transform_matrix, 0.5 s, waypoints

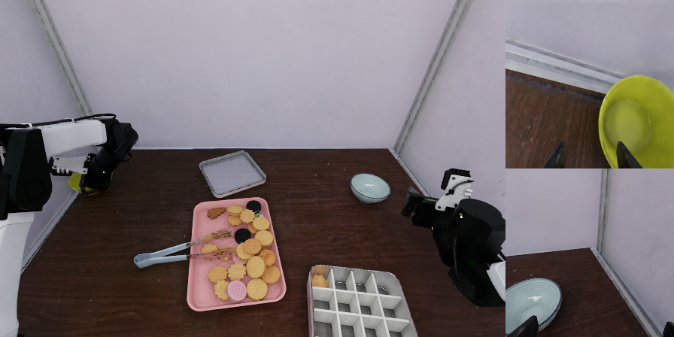R 348 -434 142, 94 -32 -11, -32 -95 2, 94. L 463 488 68, 5 70 -71, 94 20 26, 41. Camera -80 3 575, 78 0 -63, 0 -100 0
right matrix: 0.106 -0.316 0.943 0.348 -0.015 -0.948 -0.317 -0.434 0.994 0.020 -0.105 0.142; gripper: 0.094
left matrix: -0.325 0.945 0.046 0.463 0.684 0.201 0.701 0.488 0.653 0.259 -0.712 0.068; gripper: 0.041

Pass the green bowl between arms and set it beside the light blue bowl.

left matrix: -0.340 0.937 0.077 0.474 0.687 0.192 0.701 0.520 0.642 0.292 -0.709 0.043
